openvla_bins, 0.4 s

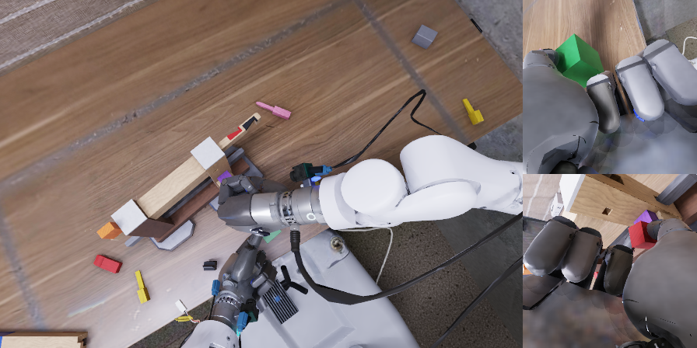R -48 19 627, -35 -46 81, 88 -45 12, 15, tips -20 -152 232, -16 -170 231, -4 -138 138, 19 -142 130, 32 -145 124. L 11 109 665, 66 -73 19, 3 28 96, 38, tips -50 144 230, -49 191 231, -18 138 131, 4 142 127, 22 144 123. Camera 768, 0 -21 -98

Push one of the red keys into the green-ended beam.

129 127 130 128 129 128 0 128 128 128 128 128 128 128 128 128 128 128 128 128 128 128 128 128 128 128 128 128 0 128 128 128 128 128 128 128 128 128 128 128 128 128 128 128
